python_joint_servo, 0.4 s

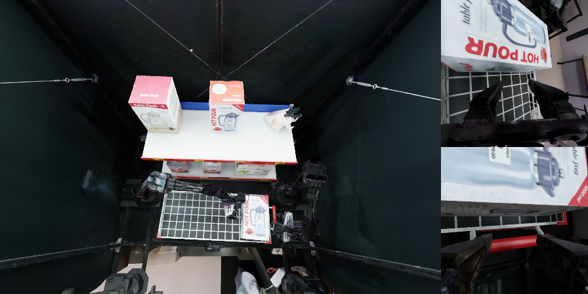R joints 83 -17 40 -28 87 93, -165 -348 154, 36 43 -83, 93 -10 36, 55. L joints -4 28 -9 -46 39 19, -134 -121 146, -49 -55 -68, -84 6 55, 55. Camera -216 -6 1286, 41 -1 -91, 2 -100 2
right.servo_j([1.442, -0.291, 0.705, -0.495, 1.516, 1.622])
right.gripper.move(0.055)
left.servo_j([-0.069, 0.487, -0.152, -0.795, 0.676, 0.338])
left.gripper.move(0.055)

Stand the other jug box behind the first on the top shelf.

right.servo_j([1.327, -0.237, 0.759, -0.553, 1.381, 1.534])
left.servo_j([-0.072, 0.616, -0.315, -0.760, 0.702, 0.289])
